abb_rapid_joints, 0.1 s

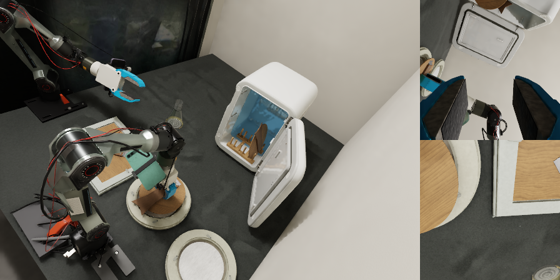R joints -4 83 -53 2 65 -44, 259 -292 54, 15 7 -99, -21 98 4, 38. L joints 52 65 -20 51 -54 -15, 277 60 228, 54 -84 0, 36 23 91, 49. Camera -44 -707 863, 52 50 -69, 83 -50 27
T_ROB_R: MoveAbsJ [-4.4,82.6,-52.7,2.2,65.1,-44.2], vmax, fine, tool0;
T_ROB_R: g_MoveTo 37.6;
T_ROB_L: MoveAbsJ [52.5,64.7,-19.9,50.9,-53.6,-14.9], vmax, fine, tool0;
T_ROB_L: g_MoveTo 49.3;

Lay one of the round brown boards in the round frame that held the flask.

T_ROB_R: MoveAbsJ [-4.6,84.2,-53.1,1.8,66.7,-44.7], vmax, fine, tool0;
T_ROB_R: g_MoveTo 19.7;
T_ROB_L: g_MoveTo 49.7;
